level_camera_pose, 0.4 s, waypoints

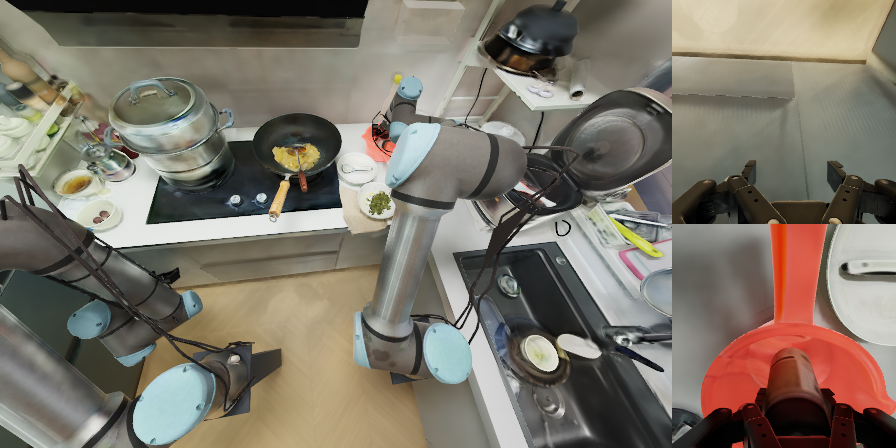R 259 691 806, -1 94 34, -100 0 -5, 58. L -584 856 221, -10 79 61, -98 1 -17, 77. Camera 773, 6 89 46, 100 -7 0
R565673451499594534400500495058 L354714305490579561402501483077

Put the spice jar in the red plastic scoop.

R565670450499594534400500495076 L354714305490579561402501483078
